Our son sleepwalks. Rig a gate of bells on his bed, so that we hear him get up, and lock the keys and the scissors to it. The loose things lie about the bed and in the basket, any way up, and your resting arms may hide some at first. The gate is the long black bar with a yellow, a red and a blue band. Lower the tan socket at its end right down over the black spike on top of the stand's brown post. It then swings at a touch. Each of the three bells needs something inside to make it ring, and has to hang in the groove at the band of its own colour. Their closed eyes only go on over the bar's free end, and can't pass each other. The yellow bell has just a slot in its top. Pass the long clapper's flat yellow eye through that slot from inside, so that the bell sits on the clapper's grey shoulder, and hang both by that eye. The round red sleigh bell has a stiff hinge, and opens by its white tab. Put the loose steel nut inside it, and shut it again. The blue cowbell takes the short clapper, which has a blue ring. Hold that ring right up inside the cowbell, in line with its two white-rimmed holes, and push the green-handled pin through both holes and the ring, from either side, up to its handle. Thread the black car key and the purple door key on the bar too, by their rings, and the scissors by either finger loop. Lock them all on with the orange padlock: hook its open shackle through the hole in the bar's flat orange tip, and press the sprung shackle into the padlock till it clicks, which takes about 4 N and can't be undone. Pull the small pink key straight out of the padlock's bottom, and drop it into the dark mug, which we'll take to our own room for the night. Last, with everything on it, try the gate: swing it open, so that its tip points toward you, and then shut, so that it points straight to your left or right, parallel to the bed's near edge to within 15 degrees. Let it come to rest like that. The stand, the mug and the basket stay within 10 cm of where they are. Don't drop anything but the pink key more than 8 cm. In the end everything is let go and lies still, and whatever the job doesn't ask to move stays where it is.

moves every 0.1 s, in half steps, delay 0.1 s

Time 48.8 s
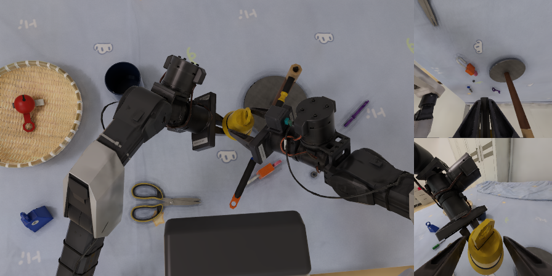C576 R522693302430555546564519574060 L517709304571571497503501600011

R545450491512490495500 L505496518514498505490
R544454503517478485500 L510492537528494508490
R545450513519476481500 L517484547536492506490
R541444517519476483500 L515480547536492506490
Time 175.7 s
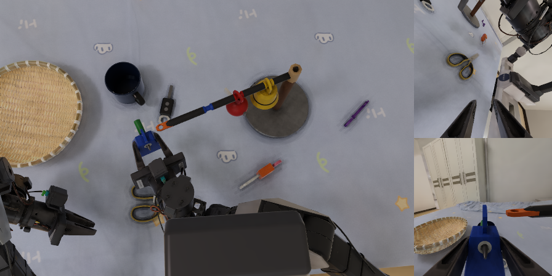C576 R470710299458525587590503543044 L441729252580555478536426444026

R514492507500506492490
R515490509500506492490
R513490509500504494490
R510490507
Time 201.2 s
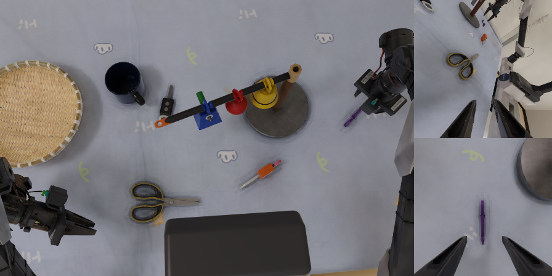C576 R604743329499600500427499569057 L441729252580555478536426444026

R500506496
R500506498
R500504498
hold
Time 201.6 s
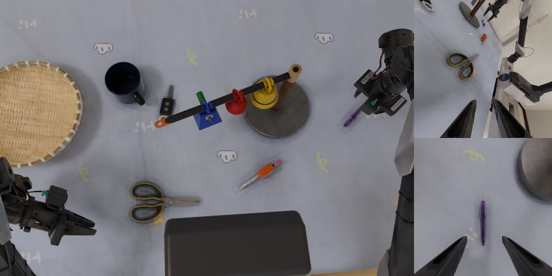C576 R604743329499600500427500569057 L441729252580555478536426444026

hold
hold
R500500500500500500474
R500500500500500500474
R500500500500500500485
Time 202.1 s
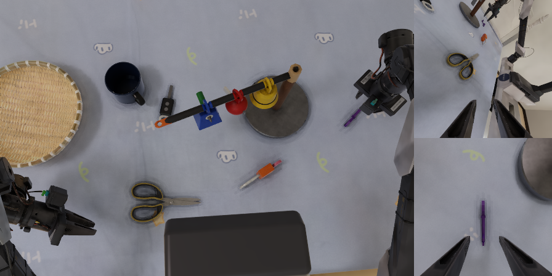C576 R604743329499600500427500569034 L441729252580555478536426444026

hold
hold
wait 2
R500518498
R502532498498500498500
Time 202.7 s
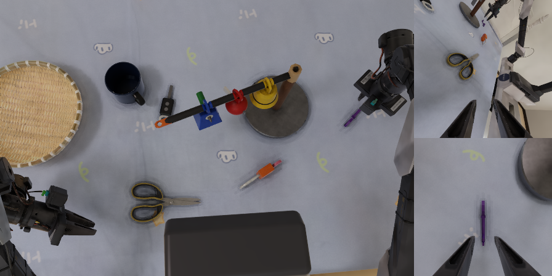C576 R604744329499600500427499569032 L441729252580555478536426444026

R502534494
R500528498
R500524496
R500520498
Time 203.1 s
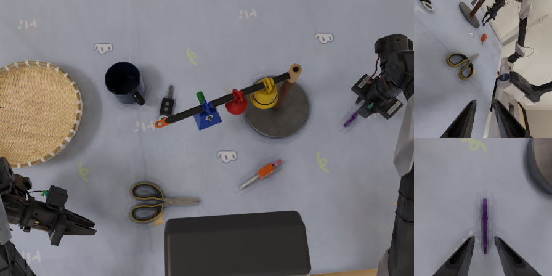C576 R605750328500600499427501569032 L441729252580555478536426444026

R500518498
R500518498
R500516500
R500516500
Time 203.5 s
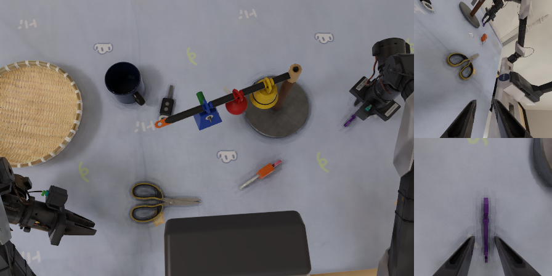C576 R605753328500600499427501569032 L441729252580555478536426444026

R500510500
R500506498
hold
hold
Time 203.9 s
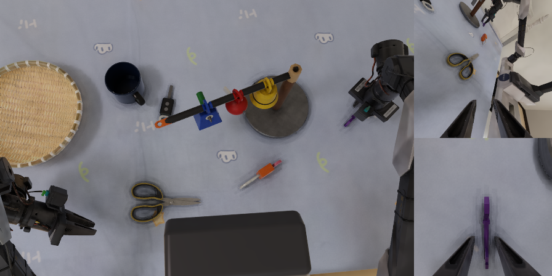C576 R605755328500600499427501569032 L441729252580555478536426444026

hold
hold
R500498502500500498468
R500498502500500498468
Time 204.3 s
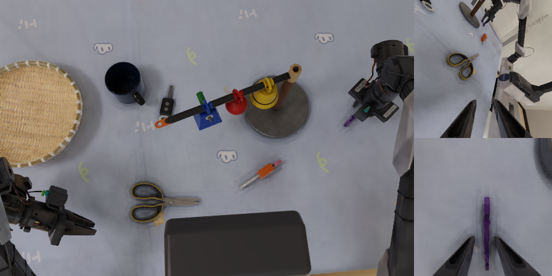C576 R605755328501600499427501569026 L441729252580555478536426444026

R498500500500500500482
R498500500498500500495
R500500500498500500495
R500502502500500500495
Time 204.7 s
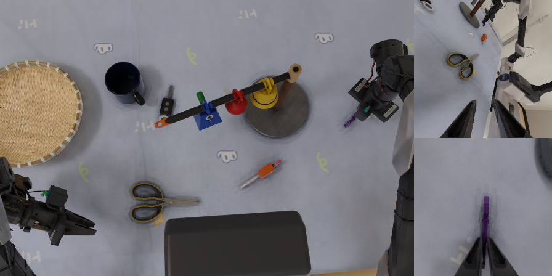C576 R605754328501600498427502568007 L441729252580555478536426444026

hold
hold
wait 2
R500476500
R498454500
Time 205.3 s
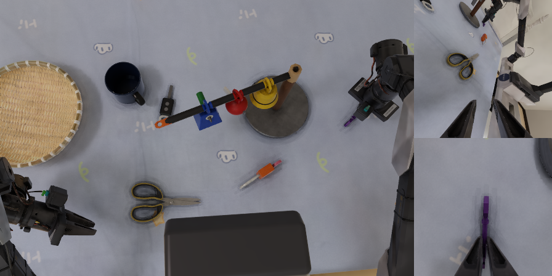C576 R605754327501600497427503569007 L441729252580555478536426444026

R500440504
R500432508
R500454508
R502478506
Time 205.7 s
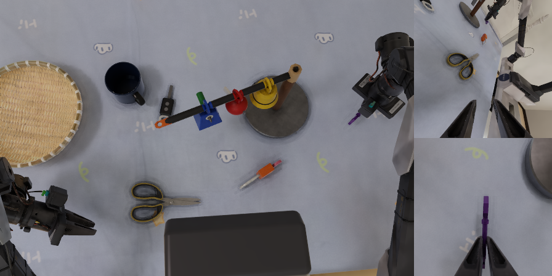C576 R605744328501600498427502568007 L441729252580555478536426444026

R502494502
R502496500
R502496500
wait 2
R500496502
hold
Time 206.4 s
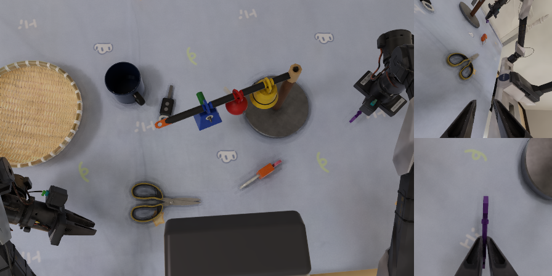C576 R605744328501600498427502568006 L441729252580555478536426444026

hold
hold
hold
R480464501505510512495 L522476531508498502522
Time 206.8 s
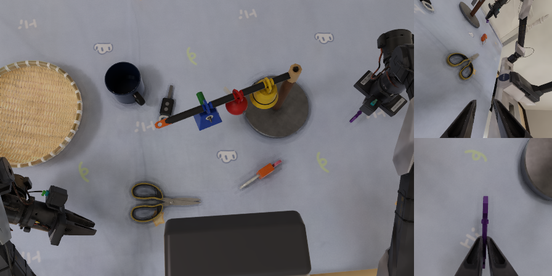C576 R605744328501600498427502568006 L441729252580555478536426444026

R458426501511518525495 L546452563516496507522
R445394507516520531495 L559434582527498510513
R443384511520518529495 L559430584534496508500
R449402509519516525495 L548440575530494504500
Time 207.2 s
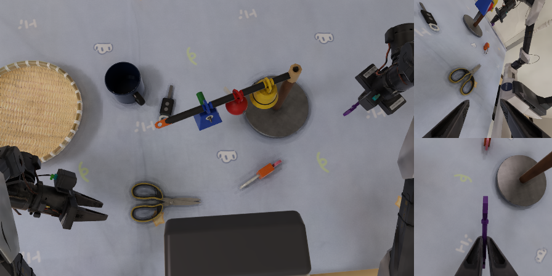C576 R595729329482598506439484578006 L450720265578561489544433440048

R453418507515512521495 L540452565526494502500
R455428507513510517495 L534460560522492501500
R470452506509506511495 L524472538516498501500
R468450504511504513495 L526468538516496499500
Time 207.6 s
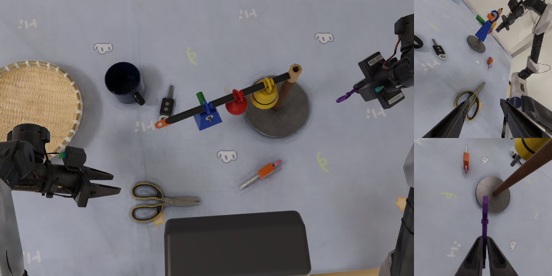C576 R587716330471594516448471580006 L456713276578563502548442434048

R462444506511508517495 L529466548516490497500
R453432507513510517495 L537460556520492495500
R468450506509506511495 L526470536514496497500
R453438509513508515495 L535460548518492495500
